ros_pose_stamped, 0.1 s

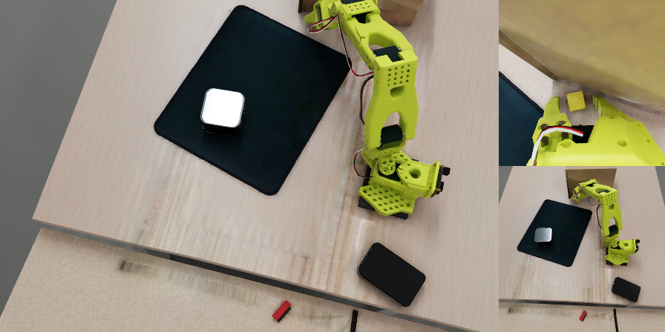R 154 -264 19, 23 -42 -88, -90 -43 -3, 37. Camera 130 296 825, 9 -30 -95, -96 -27 0
pose: {position: {x: 0.1538, y: -0.2639, z: 0.0193}, orientation: {x: 0.816, y: -0.523, z: 0.216, w: 0.120}}
gripper: {position: 0.0375}

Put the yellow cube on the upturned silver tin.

pose: {position: {x: 0.1580, y: -0.2660, z: 0.0164}, orientation: {x: 0.816, y: -0.523, z: 0.217, w: 0.120}}
gripper: {position: 0.0373}
